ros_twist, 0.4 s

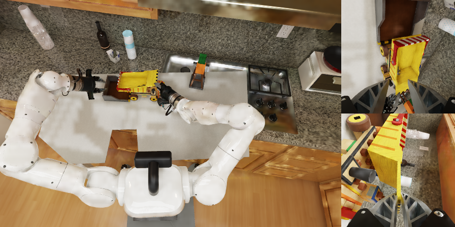R 579 4 180, 74 64 -19, 1 26 96, 5. L 513 269 255, 47 -53 -70, 85 7 52, 27. Camera -117 -39 1085, 48 -3 -88, -3 -100 2

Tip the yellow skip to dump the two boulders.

right_twist: {linear: {x: 0.003, y: 0.061, z: 0.072}, angular: {x: -0.45, y: 0.02, z: -0.01}}
right_gripper: {position: 0.000}
left_twist: {linear: {x: 0.000, y: 0.000, z: 0.000}, angular: {x: 0.00, y: 0.00, z: 0.00}}
left_gripper: {position: 0.028}
